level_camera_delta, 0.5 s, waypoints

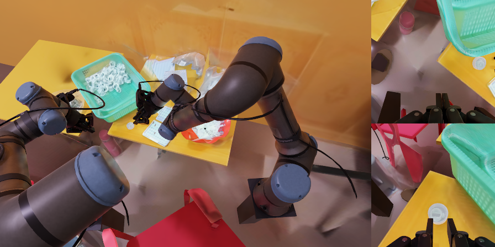R -250 916 572, -68 72 -14, -16 3 99, 22. L -418 839 477, 28 95 12, 87 -30 38, 4. Camera 964, -1 86 52, 100 1 0

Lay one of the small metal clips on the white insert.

R552507505496537442500 L500500500500500500501
